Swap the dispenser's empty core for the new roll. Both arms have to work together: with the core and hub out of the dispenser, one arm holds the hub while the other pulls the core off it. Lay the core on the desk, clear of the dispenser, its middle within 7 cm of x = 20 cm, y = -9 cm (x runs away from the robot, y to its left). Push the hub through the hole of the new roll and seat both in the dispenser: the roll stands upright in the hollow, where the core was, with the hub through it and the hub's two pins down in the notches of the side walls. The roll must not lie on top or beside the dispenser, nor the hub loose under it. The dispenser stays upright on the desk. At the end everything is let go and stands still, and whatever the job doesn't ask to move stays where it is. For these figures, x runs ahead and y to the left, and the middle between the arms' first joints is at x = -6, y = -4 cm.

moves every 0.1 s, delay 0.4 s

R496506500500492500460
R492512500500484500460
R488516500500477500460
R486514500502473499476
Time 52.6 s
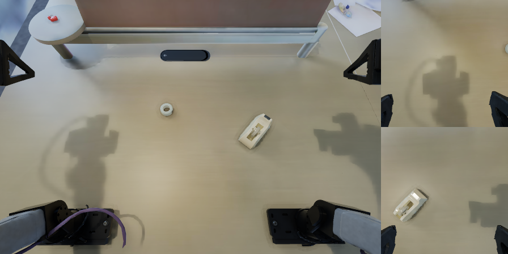C567 R590568308499590544600501500090 L415567308502589545600499498090

R485512501503470499484
R484512501503469500500
R484511501504469500500
R483513501503469501500
R483516501502469501500
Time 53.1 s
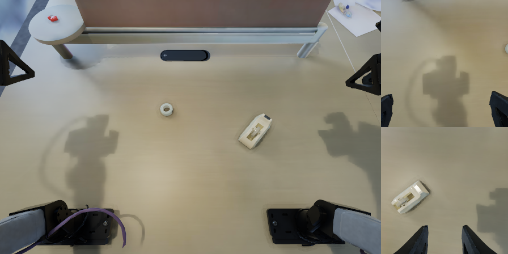C567 R587574308491591540598501519029 L415567308502589545600499498090

R483517501502468501500
R483517500502468501500
R483516499502468501500
R482515499502469501500
R482516498501469501500
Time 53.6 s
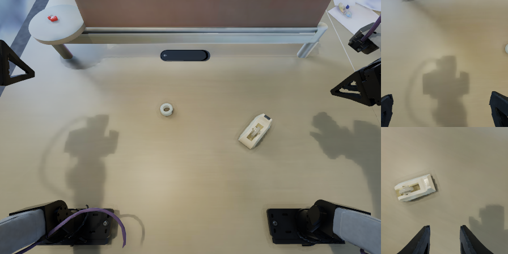C567 R583580308478591536586500551027 L415567308502589545600499498090

R481516497501469502500
R480517497500468502500
R480517496500468502500
R480517494500468502500
R480517493499469503500
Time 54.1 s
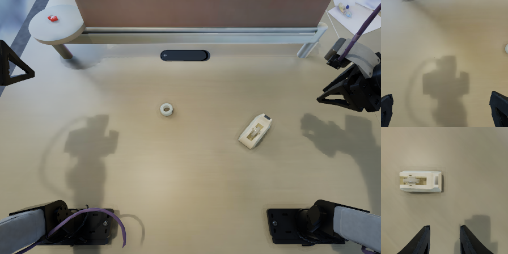C567 R579587308469591527563499577027 L415567308502589545600499498090

R480517493499469503500
R480517492498469503500
R481517491498469503500
R481516490498469503500
R482515490498469503500
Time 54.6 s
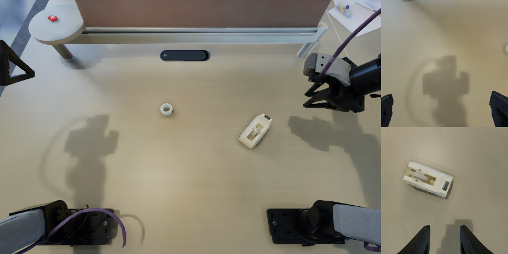C567 R574594310463592515532498595027 L415567308502589545600499498090

R482515489497469502500
R483514489497470502500
R484513490497470501500
R486512490497470501500
R487512491497470500500
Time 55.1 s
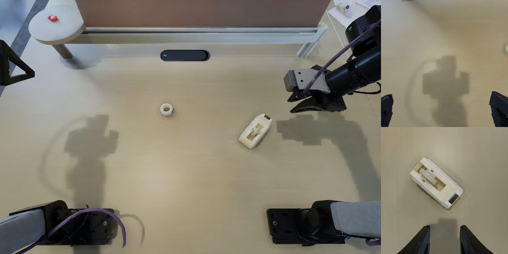C567 R569602310460592501496498600027 L415567308502589545600499498090

R486513490497473497500
R490507489496482497500
R495501490496489498500
R500497492497495499500
R501497493496497500500
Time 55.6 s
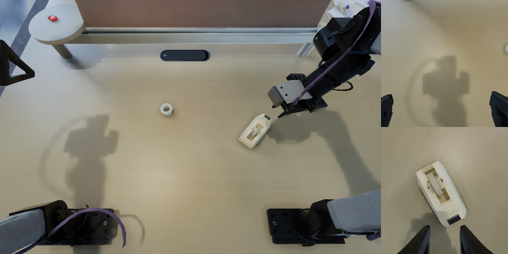C567 R563610309463592487462498592027 L415567308502589545600499498090

R500497493496498500500
R500497493496498500500
R500497492496499500500
R500498493496499500500
R500499494497499500500
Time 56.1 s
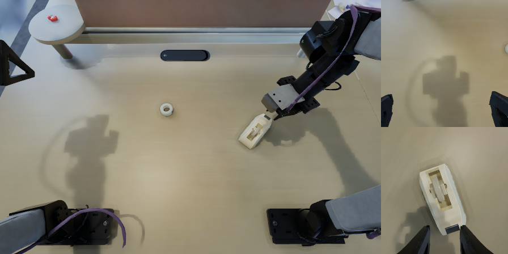C567 R561612309466593483452498587027 L415567308502589545600499498090

R500499497
hold
hold
hold
hold
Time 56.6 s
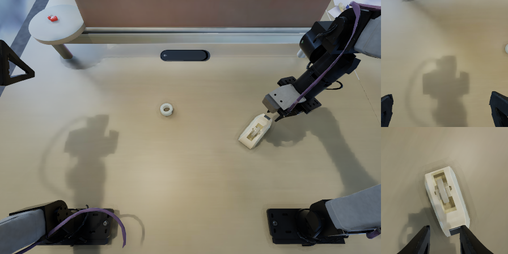C567 R561611307467592480451501587027 L415567308502589545600499498090

R496504499504494496500
R493508497508489491500
R490512495512484488500
R491513495515483486500
R494510499518483485500
R495509503520483485500
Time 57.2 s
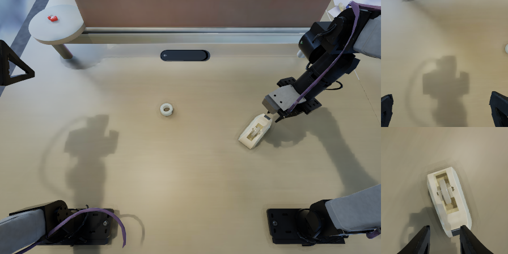C567 R561611306469593479448502586027 L415567308502589545600499498090

R497512505517487488500
R499514506514491492500
R501511509511495496500
R501509509509498498500
R500507508508498500500
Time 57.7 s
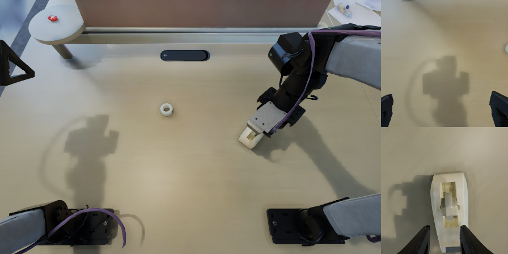C567 R555617301492599486428504570027 L415567308502589545600499498090

R500508506506499501500
R499506504505499501500
R499506504505499501500
R499507504504499501500
R499509503504499501500
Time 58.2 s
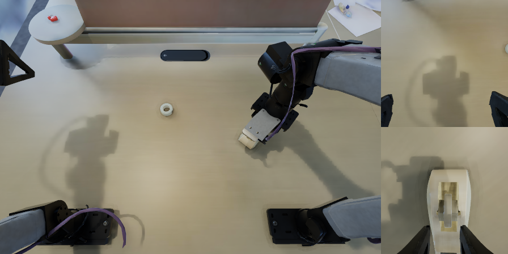C567 R555622302497600491426504567027 L415567308502589545600499498090

R499507503503499501500
R499506502503499501500
R499504502
R499504501
R499503501
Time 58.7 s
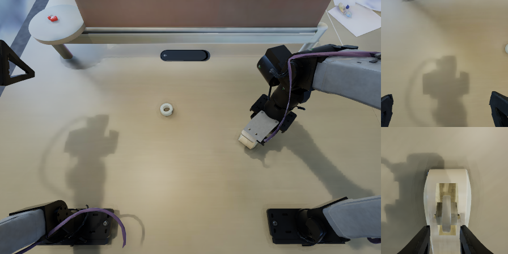C567 R555624303497600493426502567027 L415567308502589545600499498090

R499503501
R499502501
hold
hold
R500498501
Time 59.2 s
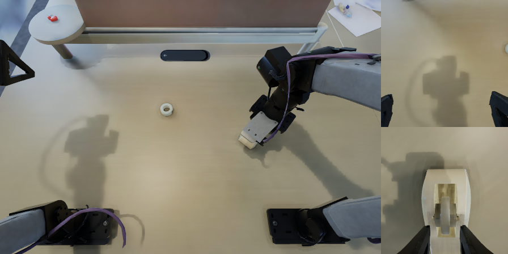C567 R555625303497600494426502567027 L415567308502589545600499498090

R500498501
hold
hold
hold
hold
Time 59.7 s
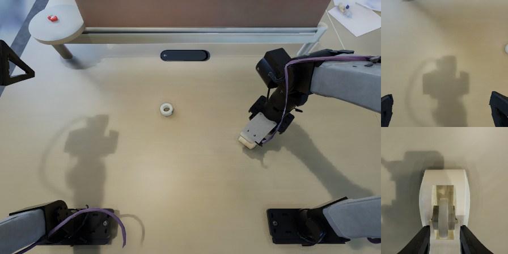C567 R555625303497600495426501567027 L415567308502589545600499498090

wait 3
R501500499500500500495
R501500499500500500495
R501500499500499500490
R500500500500499500490
R500500500499499500491
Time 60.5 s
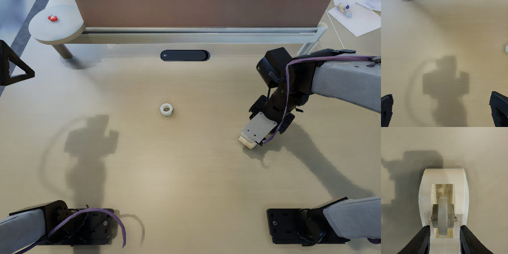C567 R555625304496600496426500567025 L415567308502589545600499498090

R500500500500500500493
R500500500500500500495
R500500500499500500495
R500500500500500500495
R500500500500500500495
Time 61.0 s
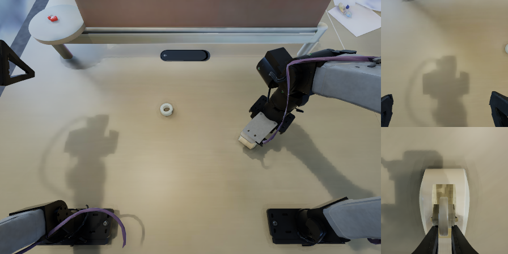C567 R555625303497600496426500567008 L415567308502589545600499498090

R500500500499500500505
hold
hold
hold
R500495500 L508503500501505500460
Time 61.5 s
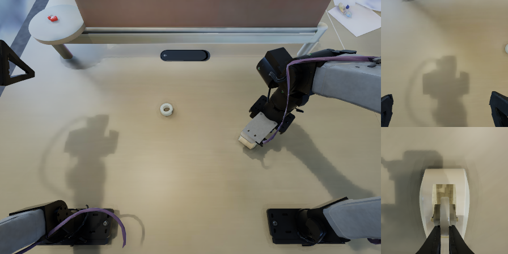C567 R555625303497600496426500567007 L415567308502589545600499498090

R500490500 L515507500503511500460
R500484501 L522509499504515499460
R500479501 L526507498506518499479
R500475500 L528503500507520499489
R500471499 L529503501508520498500
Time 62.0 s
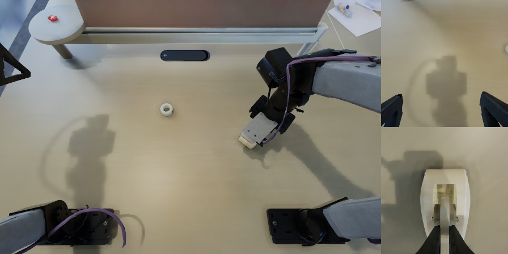C567 R555624303497600495426501567007 L415568308503589545600499497061

R501472498 L529504501507521498500
R501476498 L529505501507521498500
R500481497 L530504501507521498500
R498485497 L530504501508521498500
R494488497497507501500 L530503500508520497500
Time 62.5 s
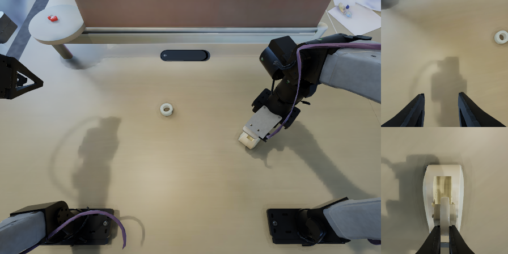C567 R555617304497600495426501567007 L424573307512588546597499477031

R490490498495515502500 L530503500508520497500
R485493498492522503500 L530503500508521497500
R482498497489528504500 L530503500508521497500
R480503495486531504500 L530504499508521497500
R479503495485532504500 L530503499508521497500
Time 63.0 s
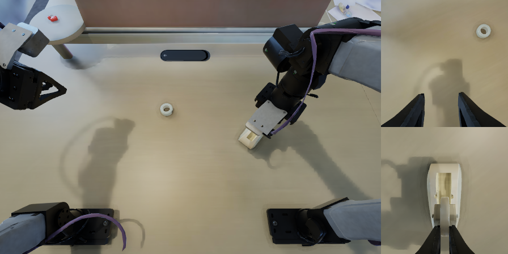C567 R554610304497600495427501568007 L434577307525585546588500453031

R478502495486533504500 L530503499508521497500
R477501496486533504500 L530502499508521497500
R477501495486533504500 L531503499507521497500
R476501496485534504500 L531504498507521497500
R476501496485534504500 L530505498507521497500
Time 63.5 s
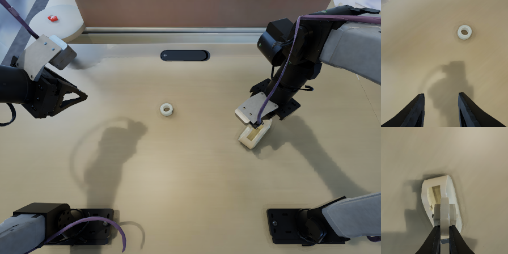C567 R548610304490598485448508585007 L443582307536582544575502434031

R475501497485534504500 L530507498506521497500
R475501497485533504500 L530507499506521496500
R474501498485533504500 L530507499506521496500
R474501499485533505500 L530507498506521496500
R473500501485533505500 L531506497506521496500
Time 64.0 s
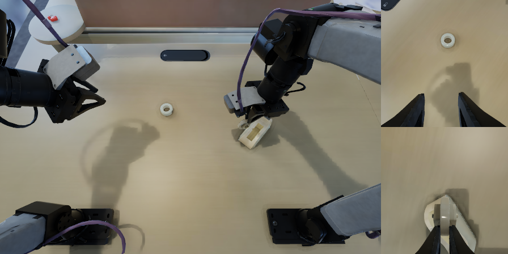C567 R542610303481596478475517595007 L452584306545580540560506420031

R473500502486534505500 L531506497506521496500
R472502503486533505500 L530506497505521496500
R472503503486533505500 L530507497505521496500
R473504501485533505500 L530507496505522496500
R474504501485533505500 L530507495505522496500
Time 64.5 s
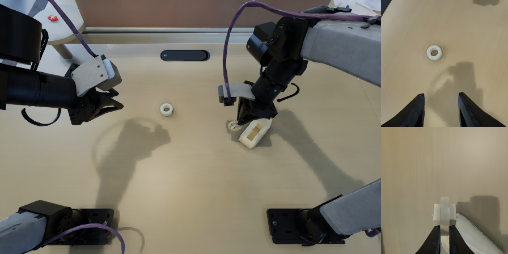C567 R536610302469591473506531595007 L462588306555577532540510409031

R473502502485533506500 L530507494505522496500
R473500503486533506500 L530506494505521496500
R472497504487533507500 L529505495505521496500
R472495505488533507500 L529504495506521495500
R472492506489533507500 L529503496506521495500
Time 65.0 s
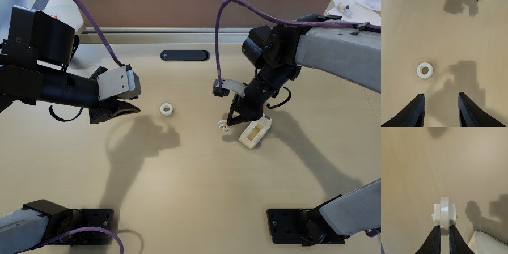C567 R528611301456586473538545581007 L472593306562576521516514402031

R472491507489533508500 L530501497506521495500
R472491508489532508500 L531500497506522495500
R472491509489532508500 L530499498506519494500
R472491509489532508500 L529500498505517494500
R473491509490531508500 L526502498504512494500
